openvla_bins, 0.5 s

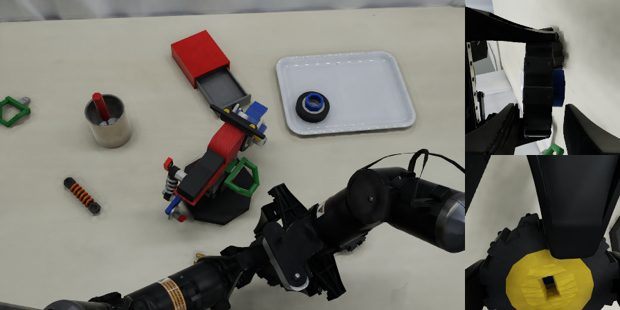R 67 148 647, -45 48 75, -47 -84 26, 87. L 30 150 626, 76 -22 61, -46 48 75, 37. Camera 737, 4 -47 -88

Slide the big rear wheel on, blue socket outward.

128 128 129 129 129 129 120 130 127 129 127 128 129 0
